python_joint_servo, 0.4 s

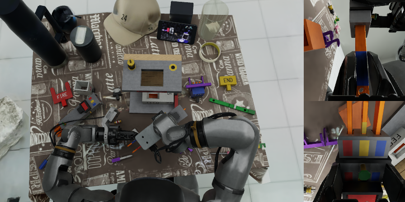R joints -115 -41 92 -30 38 57 52, 238 -24 125, 21 -3 -98, 78 61 15, 44. L joints -23 58 -20 4 -95 71 -51, 200 62 116, -3 -100 0, -22 0 98, 14. Camera 103 1 873, 27 2 -96, 1 -100 -2
right.servo_j([-2.013, -0.707, 1.605, -0.525, 0.657, 0.989, 0.915])
right.gripper.move(0.044)
left.servo_j([-0.398, 1.009, -0.351, 0.062, -1.666, 1.231, -0.885])
left.gripper.move(0.014)

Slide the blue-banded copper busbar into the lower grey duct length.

right.gripper.move(0.000)
left.servo_j([-0.401, 1.008, -0.350, 0.058, -1.668, 1.229, -0.874])
left.gripper.move(0.026)
